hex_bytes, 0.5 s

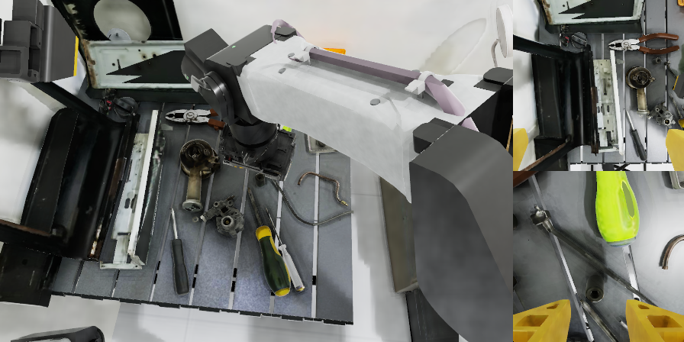R -15 497 266, 5 99 14, 94 0 -34, 35. L -244 245 251, 6 89 46, 99 -2 -11, 94. Camera 555, -4 89 46, 100 5 0

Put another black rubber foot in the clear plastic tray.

7E27F18137FC7EF8069EC800800800800800800000
